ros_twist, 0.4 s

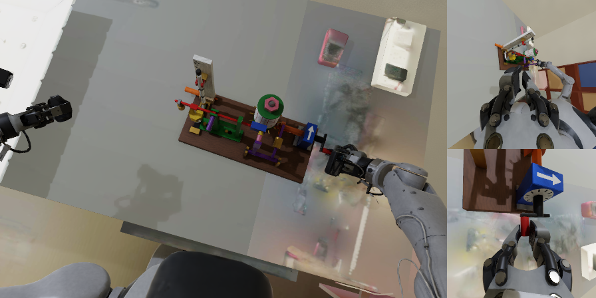R 523 -277 73, 32 68 -66, 92 -7 38, 17. L 386 431 352, 66 -67 -33, -15 -56 81, 0. Camera 242 4 1031, 21 6 -98, 26 -97 0

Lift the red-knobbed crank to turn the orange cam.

right_twist: {linear: {x: 0.027, y: -0.003, z: 0.053}, angular: {x: 0.00, y: 0.00, z: 0.00}}
right_gripper: {position: 0.000}
left_twist: {linear: {x: 0.000, y: 0.000, z: 0.000}, angular: {x: 0.00, y: 0.00, z: 0.00}}
left_gripper: {position: 0.000}
